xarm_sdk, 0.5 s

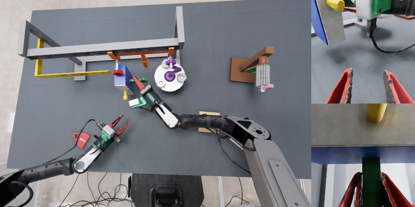R 495 107 134, 76 65 0, 2 -1 100, 18. L 326 177 75, 73 -64 -24, -67 -74 -2, 36. Camera 304 -8 717, 15 7 -99, -2 -100 -7
right.set_servo_cartesian([495.3, 107.4, 133.5, 90.3, -1.2, 130.2])
right.set_gripper_position(153)
left.set_servo_cartesian([325.9, 177.1, 74.9, -174.8, -76.1, -46.9])
left.set_gripper_position(309)

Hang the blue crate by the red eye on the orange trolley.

right.set_servo_cartesian([501.9, 108.5, 136.4, 90.1, -1.2, 130.6])
right.set_gripper_position(25)
left.set_servo_cartesian([325.9, 177.1, 74.9, -174.4, -76.1, -47.2])
left.set_gripper_position(310)
